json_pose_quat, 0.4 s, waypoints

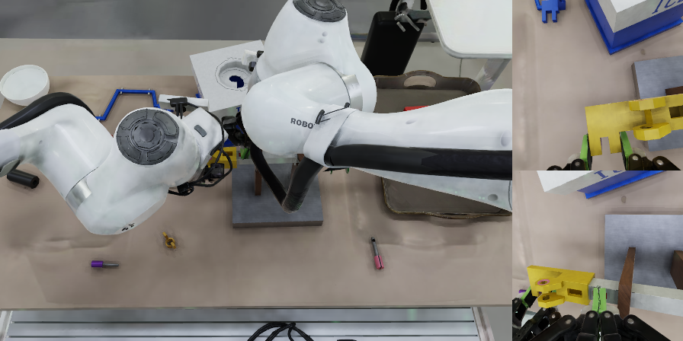R 434 -1 173, 0 27 -96, 5 -96 -27, 0. L 397 104 131, 36 -1 -93, 0 -100 1, 33. Camera -13 -7 858, 51 -2 -86, -1 -100 2
{"right": {"position": [0.434, -0.001, 0.173], "rotation": [0.134, -0.991, -0.023, -0.001], "gripper": 0.000}, "left": {"position": [0.397, 0.104, 0.131], "rotation": [0.006, 0.983, 0.003, 0.184], "gripper": 0.033}}

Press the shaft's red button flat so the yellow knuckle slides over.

{"right": {"position": [0.435, -0.001, 0.170], "rotation": [0.135, -0.991, -0.025, -0.001]}, "left": {"position": [0.397, 0.098, 0.131], "gripper": 0.000}}
